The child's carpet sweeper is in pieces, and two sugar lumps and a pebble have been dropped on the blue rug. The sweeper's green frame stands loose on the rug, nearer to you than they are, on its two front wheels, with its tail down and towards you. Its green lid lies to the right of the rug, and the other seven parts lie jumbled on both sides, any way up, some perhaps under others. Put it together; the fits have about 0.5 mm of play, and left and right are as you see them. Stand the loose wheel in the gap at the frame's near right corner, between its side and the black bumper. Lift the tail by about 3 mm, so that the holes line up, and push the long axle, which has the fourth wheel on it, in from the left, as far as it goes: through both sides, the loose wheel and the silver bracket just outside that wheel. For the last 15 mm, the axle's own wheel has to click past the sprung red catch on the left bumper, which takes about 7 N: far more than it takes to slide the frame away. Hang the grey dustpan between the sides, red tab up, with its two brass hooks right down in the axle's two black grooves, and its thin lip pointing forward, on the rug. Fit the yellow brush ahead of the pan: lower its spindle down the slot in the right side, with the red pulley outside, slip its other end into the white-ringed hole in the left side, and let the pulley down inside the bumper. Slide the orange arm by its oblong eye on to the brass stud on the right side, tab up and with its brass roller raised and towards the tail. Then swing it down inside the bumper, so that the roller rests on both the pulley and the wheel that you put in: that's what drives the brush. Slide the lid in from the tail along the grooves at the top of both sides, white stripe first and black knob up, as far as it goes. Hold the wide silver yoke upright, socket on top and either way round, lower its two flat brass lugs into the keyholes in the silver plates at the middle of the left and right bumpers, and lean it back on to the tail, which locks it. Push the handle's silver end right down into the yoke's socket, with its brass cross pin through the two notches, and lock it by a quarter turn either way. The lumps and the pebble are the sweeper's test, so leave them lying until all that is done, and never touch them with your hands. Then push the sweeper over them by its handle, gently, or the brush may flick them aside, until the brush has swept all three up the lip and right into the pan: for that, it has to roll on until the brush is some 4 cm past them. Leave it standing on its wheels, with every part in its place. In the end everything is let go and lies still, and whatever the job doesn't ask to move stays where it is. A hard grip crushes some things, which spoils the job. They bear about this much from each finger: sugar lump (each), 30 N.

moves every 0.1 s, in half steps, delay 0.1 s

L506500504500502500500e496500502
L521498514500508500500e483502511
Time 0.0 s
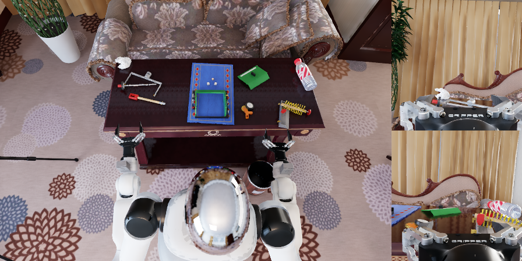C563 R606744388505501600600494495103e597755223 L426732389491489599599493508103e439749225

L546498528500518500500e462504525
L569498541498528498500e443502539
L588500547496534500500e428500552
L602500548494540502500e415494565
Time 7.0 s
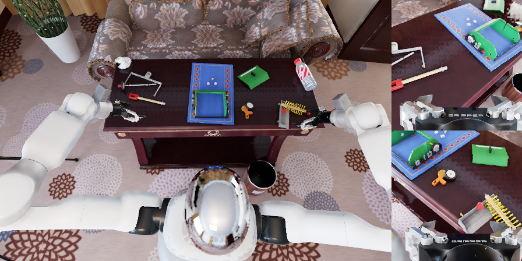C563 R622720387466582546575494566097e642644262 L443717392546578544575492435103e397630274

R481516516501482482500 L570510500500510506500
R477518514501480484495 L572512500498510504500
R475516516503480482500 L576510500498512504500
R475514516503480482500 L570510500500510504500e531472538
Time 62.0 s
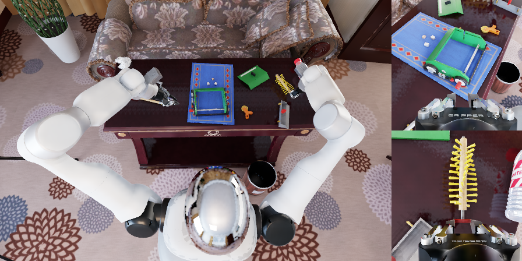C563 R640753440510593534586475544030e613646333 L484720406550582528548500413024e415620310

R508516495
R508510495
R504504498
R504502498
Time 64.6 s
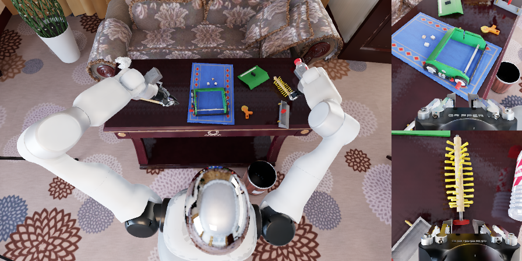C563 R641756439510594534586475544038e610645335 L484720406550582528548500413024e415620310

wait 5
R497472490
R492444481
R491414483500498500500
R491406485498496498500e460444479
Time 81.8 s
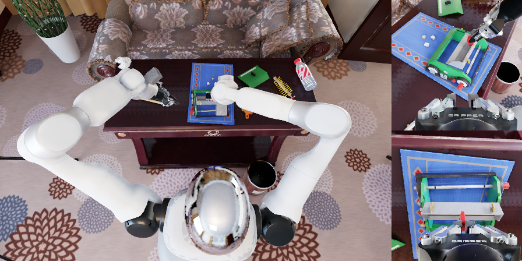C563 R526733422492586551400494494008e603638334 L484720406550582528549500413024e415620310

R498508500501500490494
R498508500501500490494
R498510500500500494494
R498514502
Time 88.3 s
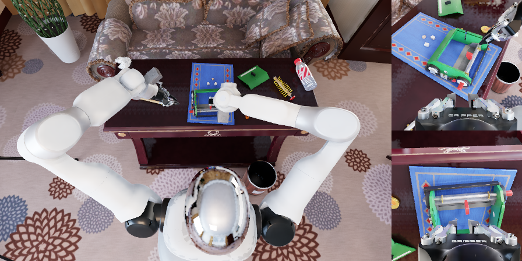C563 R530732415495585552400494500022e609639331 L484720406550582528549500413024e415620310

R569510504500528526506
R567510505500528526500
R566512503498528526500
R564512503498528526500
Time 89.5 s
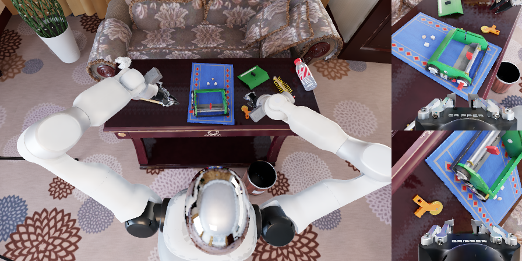C563 R570734421482576562440441554034e642657306 L484720406550582528549500413024e415620310

R567512505498528528506
R567510507498528528506
R569508508500530526506
R567508509500530526500
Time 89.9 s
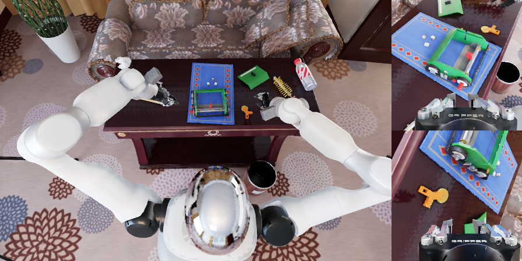C563 R583735422480572566465432564039e648665297 L484720406550582528549500413024e415620310

R565508507500528526500
R567508509500528526500
R567506509500528528500e511518467
R567506511502530528500e510516469
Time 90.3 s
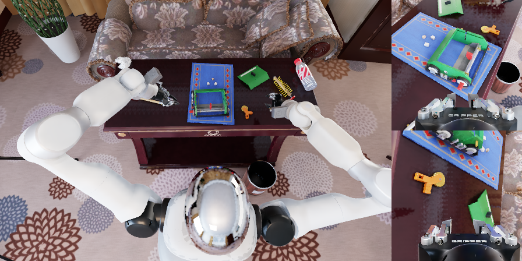C563 R596737423480569570492428569041e651672290 L484720406550582528549500413024e415620310

R571508508502530526506
R569510506500530526506
R571510508498530526505
R569506510500528526500
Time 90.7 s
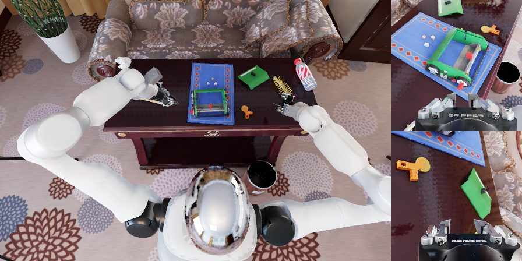C563 R609738425482565574521429567045e653676284 L484720406550582528549500413024e415620310

R569504510502528526500
R569508508500530526500
R569508508500530526500
R569506508500530526500
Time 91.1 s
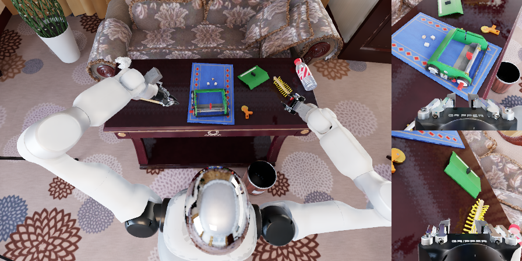C563 R623739427486561578548435560046e654679281 L484720406550582528549500413024e415620310

R569508506500528524500
R561506507502524522500
R545504504501518516500
R528514504501512510500
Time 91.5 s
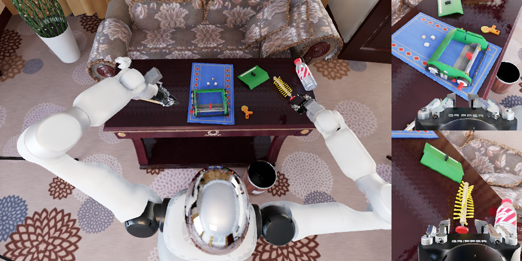C563 R634740428490559580566444550046e654681279 L484720406550582528549500413024e415620310

R518522503500508506500
R514526501498504504500
R508524501498504504500
R508518501
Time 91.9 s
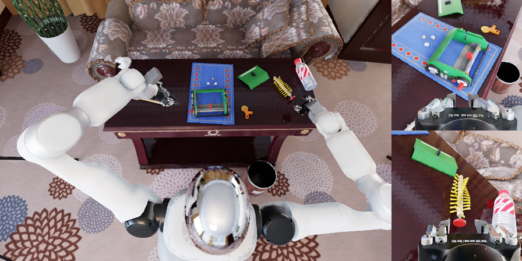C563 R638743429492558581573448545046e654681280 L484720406550582528549500413024e415620310

R506518500500502502500
R506516500500502502500
R506518500498504502500
R506516502
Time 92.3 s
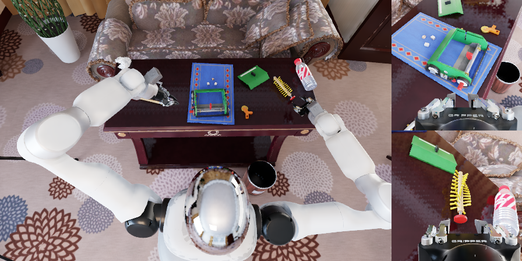C563 R640746429493558581575449543046e654681280 L484720406550582528549500413024e415620310

R502510500
R502506500
hold
hold
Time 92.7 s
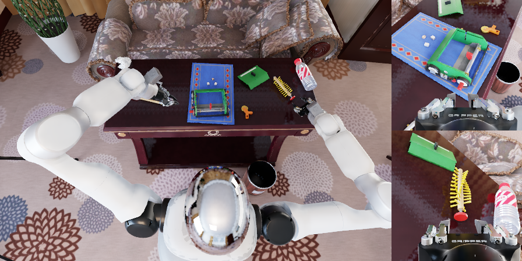C563 R640748429493558581575450543046e654681281 L484720406550582528549500413024e415620310

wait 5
R499512514500500502500
R498522526
R502528528
R503518516
R503514512
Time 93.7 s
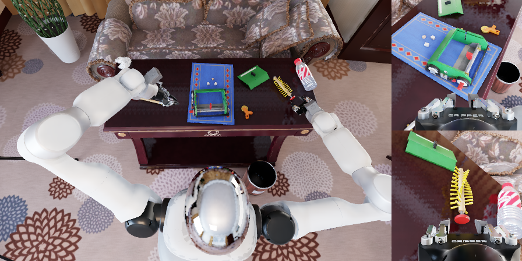C563 R640751434492558581576450543046e653680287 L484720406550582528549500413024e415620310

R501512514
R501512514
R503510510
R501510510
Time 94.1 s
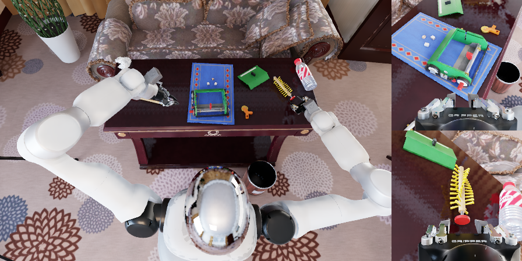C563 R640753436492558581576450543046e652679290 L484720406550582528549500413024e415620310

R499510512
R499510512
R501506508
R502502504502502500460
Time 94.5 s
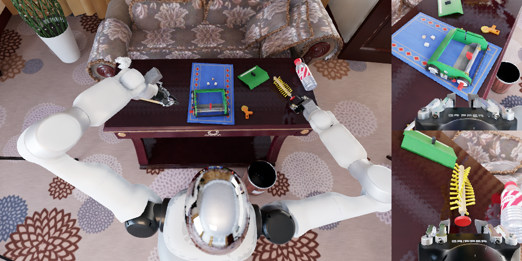C563 R640755438492558581576450543046e652679293 L484720406550582528549500413024e415620310

R500500502502502500460
R498500498500500500465
R496500498500498500472
R496500498500498500472
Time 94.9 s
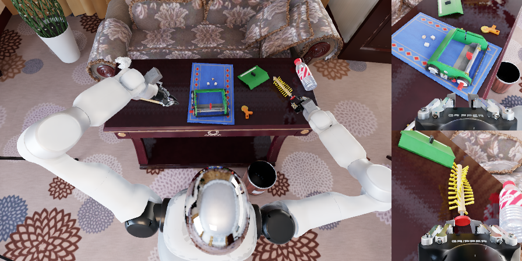C563 R640755439493558582576450542030e652679294 L484720406550582528549500413024e415620310

R500500500500500500472
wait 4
R500472500
R500442500
R498404504
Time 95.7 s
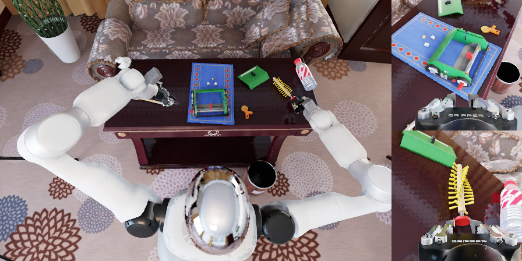C563 R640754438493559581576450543030e652678293 L484720406550582528549500413024e415620310

R496384506
R468394505500490500490
R440410503498480500490
R426442504496476498490
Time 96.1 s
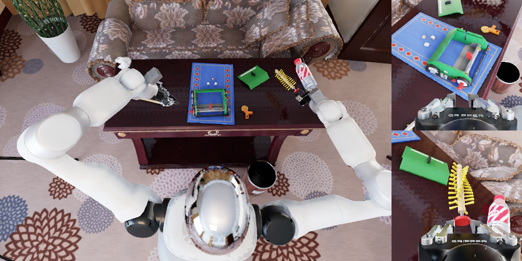C563 R636736438490560579574451547030e652675289 L484720406550582528549500413024e415620310

R424464504496476498490e490466521
R428480502494476498490e488466525
R432482499494476496490
R434482501494476496490
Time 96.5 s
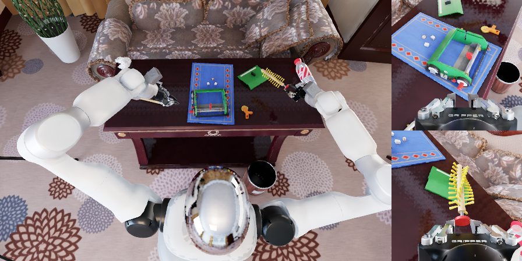C563 R620730437476564573564453561030e650670293 L484720406550582528549500413024e415620310

R432482501494476496490
R432480501494478496490
R430480502494476498490
R430478502494476498490
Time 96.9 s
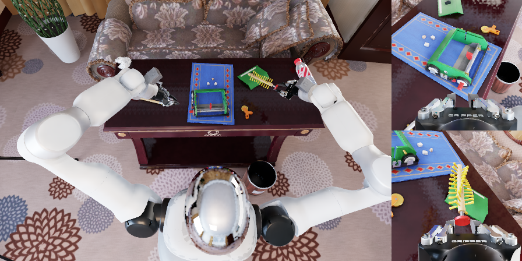C563 R606728436466569564551457574030e647665299 L484720406550582528549500413024e415620310

R432480503494478498490
R428482502494476498490
R430482502494476498490
R432482501494478498490e467466541
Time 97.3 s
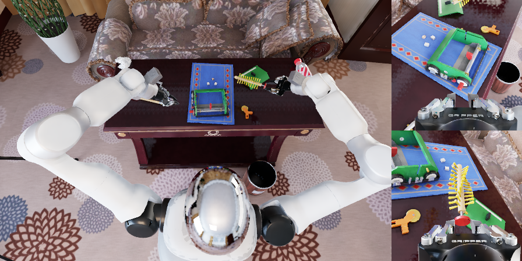C563 R591725436456572553537461584030e643660307 L484720406550582528549500413024e415620310

R430482502494478498490e463466543
R432484501494476496490
R434484503494476498490
R430484502494478498490
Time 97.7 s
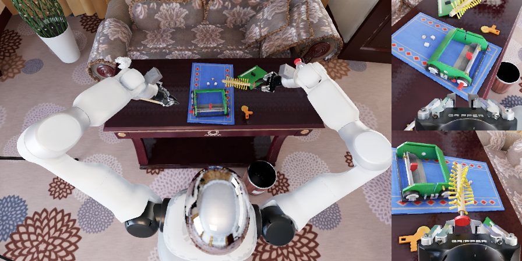C563 R577723435449575541521465591030e636655315 L484720406550582528549500413024e415620310

R430482502494478498490
R428480502494476498490
R430482504496476498490
R430482504496478498490
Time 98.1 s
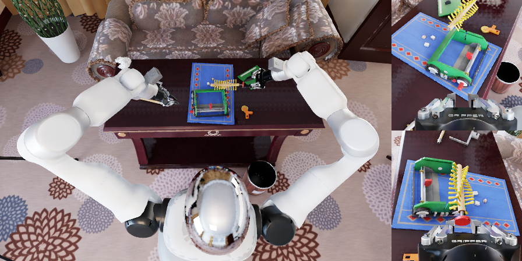C563 R564720434444578529507470595030e628653324 L484720406550582528549500413024e415620310

R434504503494480498490
R440524503494480498490
R456530502496484498490
R478530504498494500490e480502520
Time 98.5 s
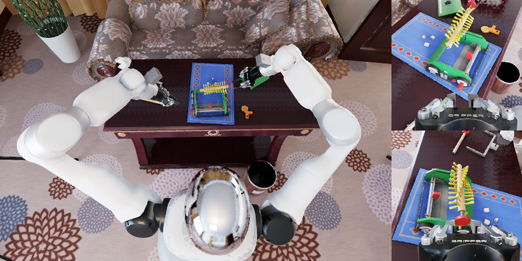C563 R550723433442580515490475596029e619653333 L484720406550582528549500413024e415620310

R492530505e493502507
R504534502
R500528500
R500522500
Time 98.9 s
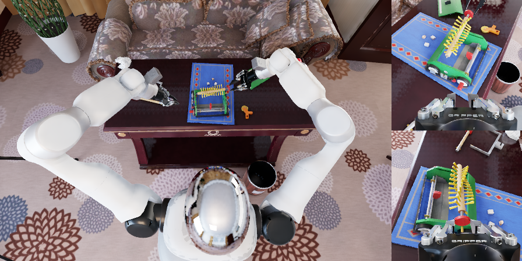C563 R548728434441580514489475596029e617655336 L484720406550582528549500413024e415620310

R500518500
R500516500
R502516500
R502514502
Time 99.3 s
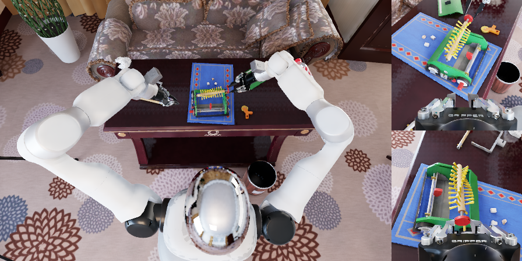C563 R547732434441580514489475596029e617656336 L484720406550582528549500413024e415620310

R502514502
R500508502
hold
hold
